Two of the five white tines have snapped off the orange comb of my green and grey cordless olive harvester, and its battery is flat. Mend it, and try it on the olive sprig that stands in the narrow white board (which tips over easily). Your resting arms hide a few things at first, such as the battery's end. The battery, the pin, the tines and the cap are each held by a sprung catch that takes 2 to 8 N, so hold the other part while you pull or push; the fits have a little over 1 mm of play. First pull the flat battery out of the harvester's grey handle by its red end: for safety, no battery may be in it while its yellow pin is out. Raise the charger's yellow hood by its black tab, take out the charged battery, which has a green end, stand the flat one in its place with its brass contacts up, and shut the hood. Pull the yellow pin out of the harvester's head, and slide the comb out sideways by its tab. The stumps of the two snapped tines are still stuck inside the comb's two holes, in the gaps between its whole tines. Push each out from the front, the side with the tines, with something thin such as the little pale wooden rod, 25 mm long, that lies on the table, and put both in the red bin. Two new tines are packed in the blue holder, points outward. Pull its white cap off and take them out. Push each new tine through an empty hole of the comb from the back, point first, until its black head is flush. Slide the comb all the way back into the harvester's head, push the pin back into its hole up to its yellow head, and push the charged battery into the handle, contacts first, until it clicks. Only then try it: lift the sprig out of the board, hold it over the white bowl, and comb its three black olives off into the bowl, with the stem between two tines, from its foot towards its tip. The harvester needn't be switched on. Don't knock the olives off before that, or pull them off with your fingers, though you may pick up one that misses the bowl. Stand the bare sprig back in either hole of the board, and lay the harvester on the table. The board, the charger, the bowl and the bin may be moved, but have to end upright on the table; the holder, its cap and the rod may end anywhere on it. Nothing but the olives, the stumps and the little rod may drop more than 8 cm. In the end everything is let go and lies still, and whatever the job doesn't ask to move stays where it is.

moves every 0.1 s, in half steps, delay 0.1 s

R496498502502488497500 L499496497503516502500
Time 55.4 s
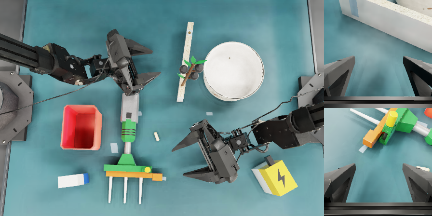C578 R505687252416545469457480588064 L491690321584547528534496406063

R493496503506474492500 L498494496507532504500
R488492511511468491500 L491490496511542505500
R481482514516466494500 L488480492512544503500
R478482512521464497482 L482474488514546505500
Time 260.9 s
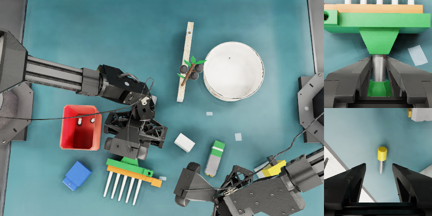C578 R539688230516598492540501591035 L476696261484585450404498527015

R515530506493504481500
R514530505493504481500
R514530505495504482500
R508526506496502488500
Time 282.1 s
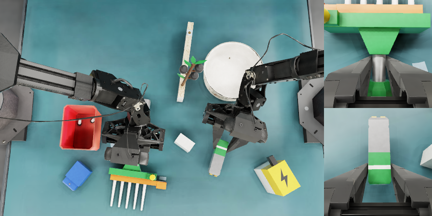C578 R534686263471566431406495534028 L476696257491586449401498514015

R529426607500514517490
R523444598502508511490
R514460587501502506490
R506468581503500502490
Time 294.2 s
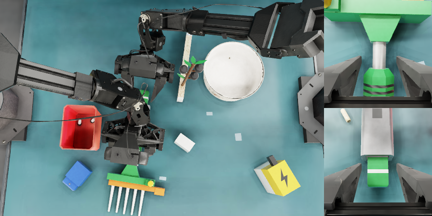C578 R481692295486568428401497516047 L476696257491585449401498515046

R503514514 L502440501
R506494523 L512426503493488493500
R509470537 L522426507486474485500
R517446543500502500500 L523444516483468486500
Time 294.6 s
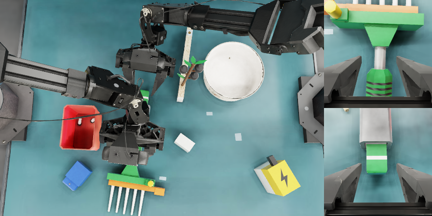C578 R482691299487569429401497515047 L478686256496583445400501510046

R523430545501508503500 L519458525485468490500
R524414536503510507500 L515470524486470493500
R520438516502506504500 L508480517491480496500
R523442516501506503500 L508486524492480497500
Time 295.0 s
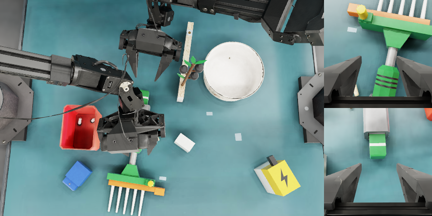C578 R484679307481569430402493520047 L481680259510578439401507492046

R528438519501506503500 L507488529491478496500
R532424524502508504500 L511488537488472497500
R524444521502506501500 L507492529492480497500
R528446516502506501500 L508496532492480497485
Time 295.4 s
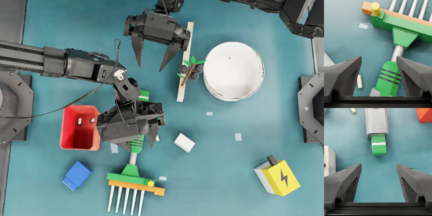C578 R488669311476570432403490523047 L483678263519574436402508480046

R534440511501506503500 L507498536491476496485
R539426514501508503500 L507498546488472497491
R529448510499506502500 L506500538491478499500
R532450507499506502500 L507500536492480497500
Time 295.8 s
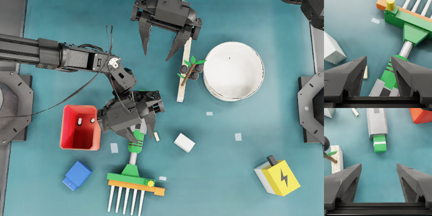C578 R492658314472570434404487526047 L484677268529570435406508467031

R539444502502506501500 L509500537491478496500
R547430503501506503500 L514500548489472495500
R535452502 L508502539492478497500
R536452497500506500500 L510502538492480494500
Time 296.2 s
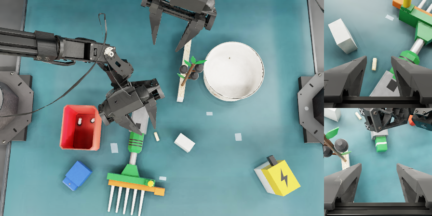C578 R498648315469570436405484528047 L487677274539566435411509455031

R539448488500506500500 L512500539490478493500
R546434485502504501500 L517500550488472492500
R536458490 L509504540491480496500
R532460481 L509506540491480496500
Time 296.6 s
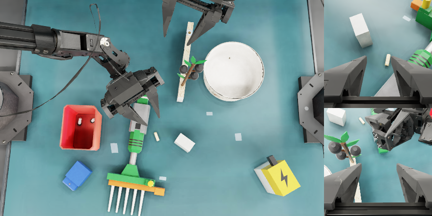C578 R504638313466570438406481530047 L490675280550560437417511445031

R535458470499502497500 L510510546489478495500
R539444461 L512514554487472494500
R528450444501498496500 L513520559486470495500
R515460428501494491500 L511524558485470497500
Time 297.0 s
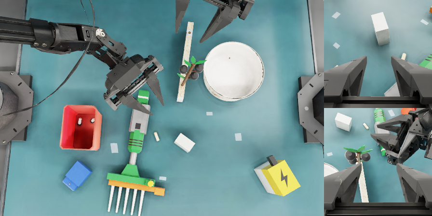C578 R509628309464571439407480531047 L493674287562552441426512434031

R508468416501492488500 L511524558485472497500
R496484413500496486500 L510526557484472499500
R482496416500500483500 L512526554482472498500
R474510413499500480500 L511526551483472496500
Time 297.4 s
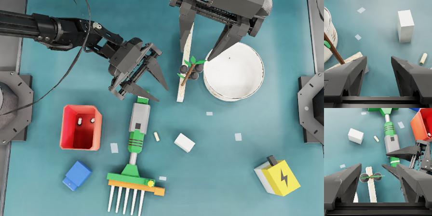C578 R510624295472574439405488530047 L496676296573545448438509422031

R479510442500500486500 L504522534488482499500
R477532448500502486500 L505522528487482498500
R473546450501506484500 L511522527486480495500
R468560440499506480500 L515524532482476495500
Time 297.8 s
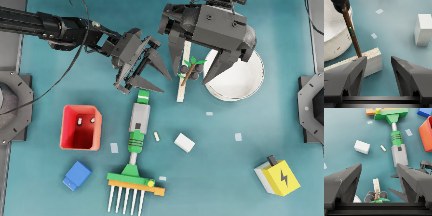C578 R506626286476576440405495532047 L499677301580538454448507415031

R479548449498502484500 L506522523487482498500
R479552452499498487500 L508518517488482497500
R474560453501498488500 L513516513487480494500
R468572444502498487500 L517516507484478492500
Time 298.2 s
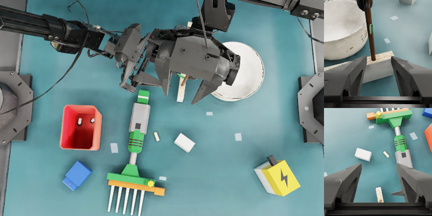C578 R502633278480577440405501532047 L503677305587530462459503409031

R477554455502496489500 L510518500488486497500
R474554456503494492500 L501518496493494500500
R468558459503494495500 L495518497
R460566451502494497500 L491518496
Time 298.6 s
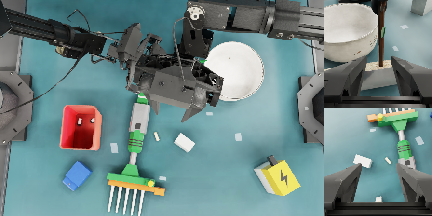C578 R497642271485579441405504530047 L505677306591525466465500406031

R471548461501494498500 L491518496
R472550462501494498500 L492516494
R467556466503492499500 L491516496
R462570460504490501500 L494512498
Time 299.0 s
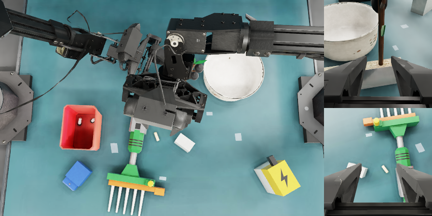C578 R492651265488580441404505527047 L505679305590526466465499406031

R473550465503492499500 L497508498
R474552468502492501500 L497506498
R470562470503492502500
R465574467503492502500
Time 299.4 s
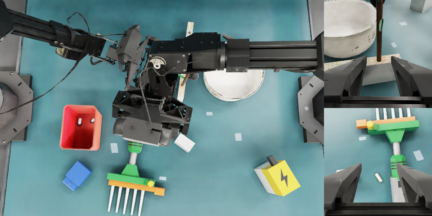C578 R486660261490581442403504523047 L504680305590527466465498406031

R476552474503494502500
R478554475503492502500
R474562478505492503500
R472572477503492502500
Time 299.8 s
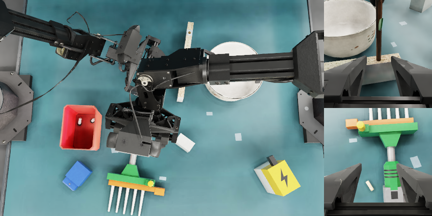C578 R482670257490582444402502519047 L504680305590527466465498406031

R480554479503494502500
R485546480502494504500
R487542484502494504500
R487542487
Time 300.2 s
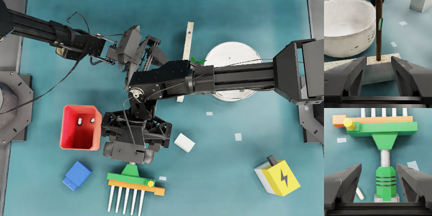C578 R478679255491583445401500517047 L504680305590527466465498406031

R490534486
R492528487502496501500
R495524487
R495522487
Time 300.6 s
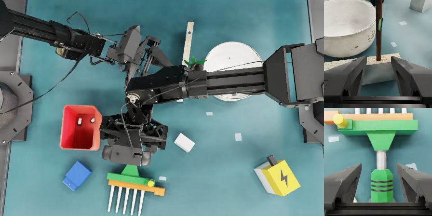C578 R477684255491583445401499516047 L504680305590527466465498406031

R495520487
R496520488502496501500
R496518488
R498512489
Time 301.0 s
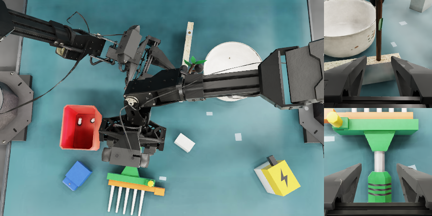C578 R476687254491584446401499515047 L504680305590527466465498406031

R498508489
R500504490
R501504491
R501502491
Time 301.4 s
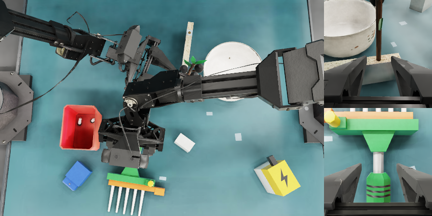C578 R476688254491584446401499515047 L504680305590527466465498406031

R502504489
R501502491
R501502496
hold
hold
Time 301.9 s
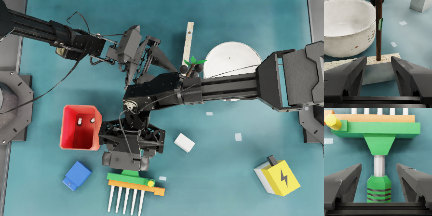C578 R476688253492584446401499514047 L504680305590527466465498406031

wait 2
R499512497 L515500496499502497500
R498524492 L527500492499502494500
R500534490498502499500 L541498486498504492500
R502536487 L546496485498504489500
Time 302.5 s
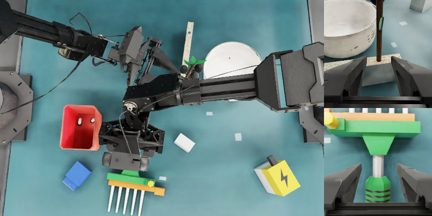C578 R475691253491584446401498514047 L507681304590525465464498407031

R503530488 L538494487498502492500
R507526493 L528496490
R508520496 L521494495
R508518498 L518494498
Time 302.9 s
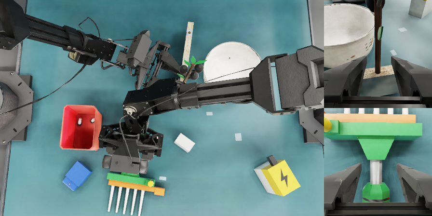C578 R474694251490583446401497514047 L511681302590522464463498407031

R508514498 L516494498
R509510497 L511494498
R508508498 L510492500
R508508498 L510492500
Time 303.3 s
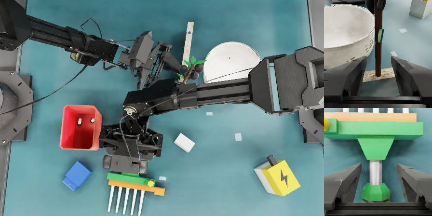C578 R474695251490583446401497514047 L512681302590522464463498407031

R511508498498500496479 L509494501499500497483
R510508500498500496479 L507494500501500498483
R507504500498500496487 L506496499501500498490
R504504501 L504494498
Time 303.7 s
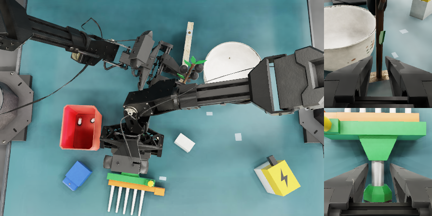C578 R475696251491583445401498514027 L512681302591522464463499407015

L503496499
L502496501
hold
R501500503500502500481 L500498500500500500486
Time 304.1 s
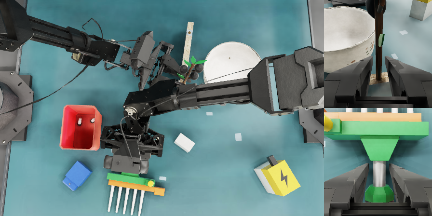C578 R475696251492583445401499514027 L513681302591522464463499407015

R501500503500502500481 L501500503500500500486
R499500502500500500490
R501500503500500500493
R499498502500500500493
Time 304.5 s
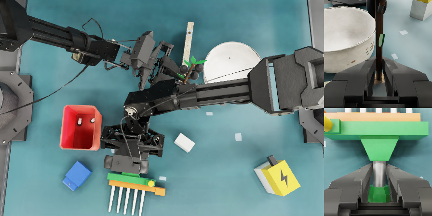C578 R475696251492583445401499514016 L513681302591522464463499407004

R500500500500500500493
R500486500 L499488502
R500470500 L502478501
R500456500 L502468501
R497444501 L502458501
R500428476500506510490 L502452501
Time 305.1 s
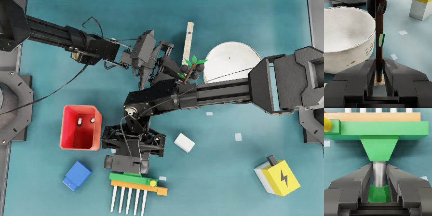C578 R477696251495583445401503514016 L513678302590523464463498407004

R504414455500512517490 L502454501
R503424453499508516490 L502466501
R518432442497508515490 L503462502515506496497
R528432441497512515490 L504456505529514493497
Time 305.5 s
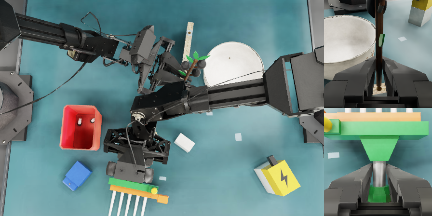C578 R479688246488583446402499520016 L513674302590524463462500408004

R519438457497510515490 L503460507523510494497
R527432460497512515490 L503458509528510495497
R540432462497518515490 L505452513534512492497
R556428468496520517490 L507444514542514492497
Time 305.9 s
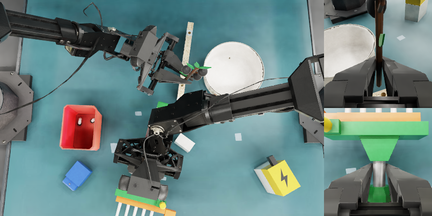C578 R485682240479582447404494528016 L514669301587529459454517413004

R565430472496520517490 L508442517543514490497
R544448481497514512490 L507456514529508493497
R545456494498514511490 L507458514529508493497
R556458506497518512490 L509454516536510493497
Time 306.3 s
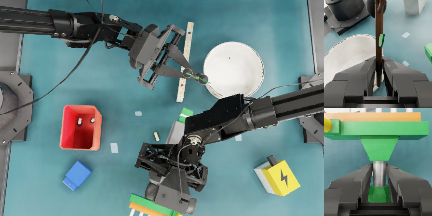C578 R497674238468580450408488538016 L515663303584536459447538424004

R541462504498514511490 L507458514526506494497
R545468509498514511490 L509458516528506495497
R555472518498516511490 L510456517533508494497
R543476515499512509490 L510458514526504494497
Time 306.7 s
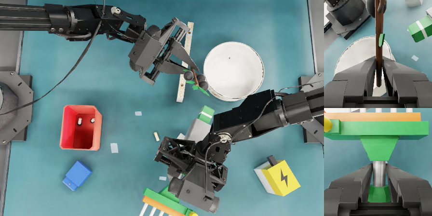C578 R505671240461579452412485546016 L516658305582541460444550435004

R544480520499514509490 L512458515528504495497
R552484530500516507490 L516456516534506496497
R540488522500512507490 L514460512527504496497
R539490529500512507490 L518460510529506496497
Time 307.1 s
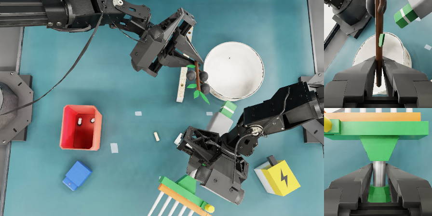C578 R514669245455577455417482552016 L518654308581546465442561446004

R546494539502516508490 L522460510534506496497
R534494532501512506490 L519464508527504496497
R534496540501514506490 L523464508529502496497
R541502550503516507490 L528464512536502497497
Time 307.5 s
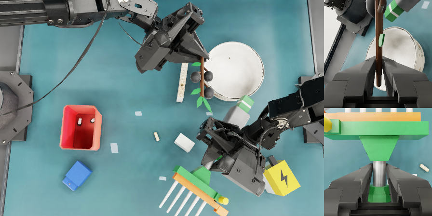C578 R523669252450576459421479558016 L522650310580553472440571463004

R531502540501514506490 L523468508526502498497
R531504543503514507490 L528472512530502499497
R539508550504516505490 L532478517535500502497
R528506541504512505490 L528486512526500501497
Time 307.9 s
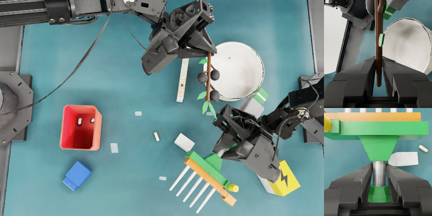C578 R530669259444575465427476564016 L526646312579558481439576478004

R531508547505512503490 L533488508528498502497
R538512555507514504490 L537490513534496504497
R529512543505512503490 L532486510526498501497
R528512548505512503490 L531486504531498501497
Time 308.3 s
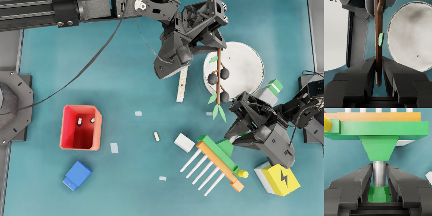C578 R535670267440574470432473568016 L530645314578562490437577490004

R537514556507512504490 L533482508535494502497
R526512547507512504490 L527484506527496499497
R529512551508512503490 L524480500530496499497
R535514555511512502490 L525476502536494497497
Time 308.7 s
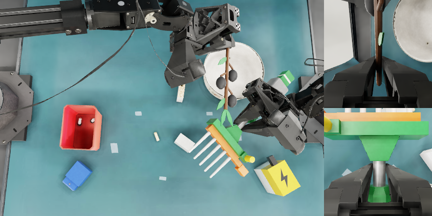C578 R541671274436573476437469571016 L533643315576565503435576502004

R526512547509510501490 L522480500528496497497
R525510553511510502490 L519474493531496497497
R532508560513508502490 L517472497536492497497
R524508550510508500490 L514474497527496496497
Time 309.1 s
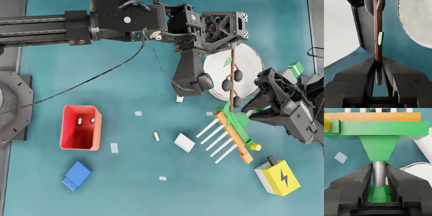C578 R547672284433572484442462572016 L536640315575564519434574514004

R522502556511508498490 L513474492531498497497
R525498560514504497490 L513474499537494496497
R519500551511504498490 L511474498528496495497
R520494557511504495490 L510476492531498497497
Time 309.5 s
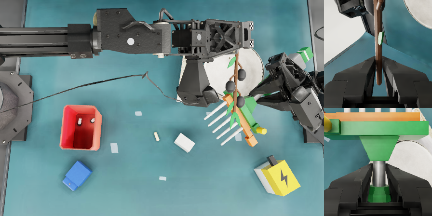C578 R551671294431572493446455571016 L537637314574559532433570525004

R524488557513500492490 L512476501536496497497
R514486551509504494490 L510480500527496496497
R512476557509504494490 L512480496529498496497
R516470562510498492490 L513478499537496496497
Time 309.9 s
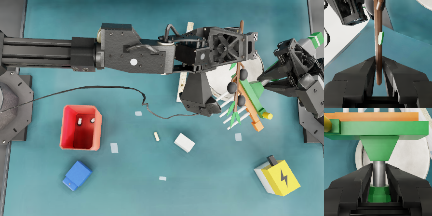C578 R556670301435576497443454568016 L537635315573553543432564535004

R512476554507502493490 L512482501529498496497
R519474558503506492490 L514484497529500496497
R525472560501502488490 L516482501536498497497
R519478554500504490490 L513486499528498497497
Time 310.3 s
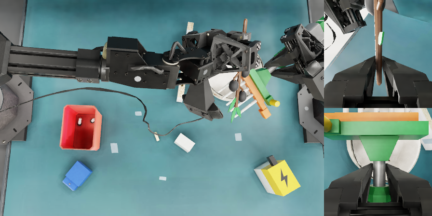C578 R561666310438579501441454566016 L539633315572543555431556546004

R522478556495508489490 L515488496529500496497
R528476558491506489490 L517486500537500496497
R525480553494508491490 L514490497528500497497
R530480556490510493490 L514488497530500499497
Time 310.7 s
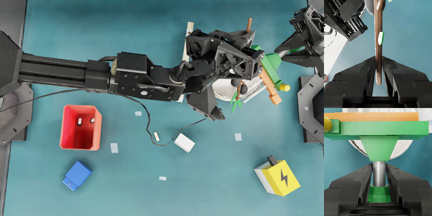C578 R567663319443582502442459571016 L540633316571533562430547554004

R535478560487510491490 L516486498536500497497
R527480552487510494490 L514490497528500497497
R531480555483512493490 L515488496531500497497
R536478558478512493490 L515486496536500497497
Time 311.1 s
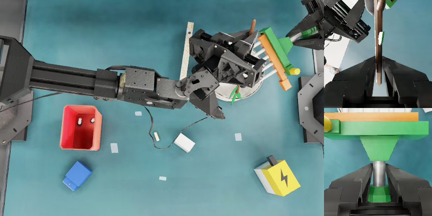C578 R572660326447585499444466576016 L542632316570522568430536561004

R530484549482510495490 L512488496528500497497
R529484553477510494490 L513488495533502498497
R530482556467510495490 L513486495538502497497
R522488556460506492490 L513486495546502497497
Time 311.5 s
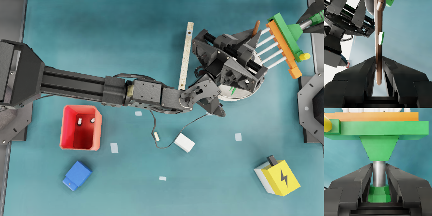C578 R579657335450586488449482584016 L544631316570506571429521567004

R511496548455502491490 L513486492547502498497
R499498531470498494490 L509488490549502499497
R498498518485498497490 L508490488549504499497
R498498511 L505516489532504500497
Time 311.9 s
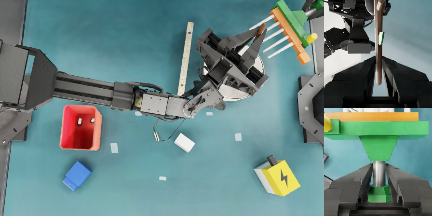C578 R580657338452584475449497586016 L546629315570488570430505571004

R497500508 L503540492517502500497
R497498508 L502552497507502500497
R497500508 L500548500
R498500506 L499540497
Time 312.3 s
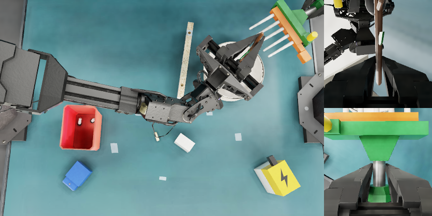C578 R580657339453584474449498586016 L546637315571484569430501572004

L498522499
L498520499
L498518499
L500522500
